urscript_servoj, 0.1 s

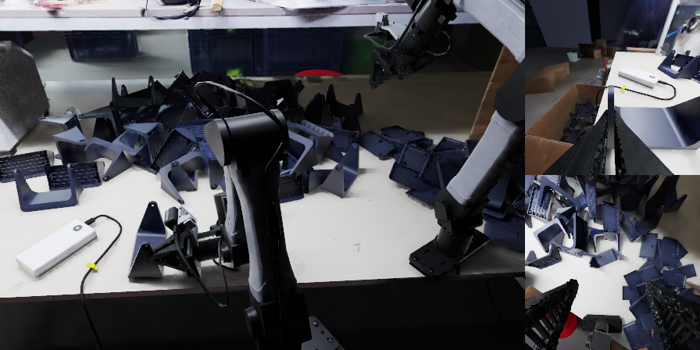R joints -13 78 99 -84 -7 -12, 280 -270 316, 46 2 -89, 2 -100 -1, 94. L joints -13 115 20 63 -75 -31, 300 329 58, 43 89 -15, 90 -43 2, 9. Camera -252 432 616, 69 -46 -57, -55 -83 0
servoj([-0.2196, 1.3574, 1.7234, -1.4655, -0.1148, -0.2162]) # right
rq_move(0) # right
servoj([-0.2233, 2.0037, 0.3505, 1.1055, -1.3108, -0.5488]) # left
rq_move(231) # left

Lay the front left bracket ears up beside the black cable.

servoj([-0.2355, 2.0132, 0.3540, 1.0828, -1.2922, -0.5618]) # left
rq_move(239) # left
